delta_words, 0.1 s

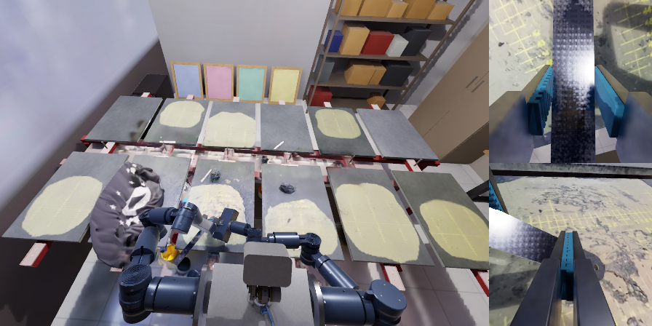R -165 1019 424, -75 53 39, 35 -18 92, 0. L -195 1013 373, 3 100 7, 91 0 -42, 28. Camera 1063, 2 77 64, 100 -2 0

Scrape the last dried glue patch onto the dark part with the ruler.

R right 5 away 12 cw 1 L right 5 down 1 away 12 tipaway 0 close 28
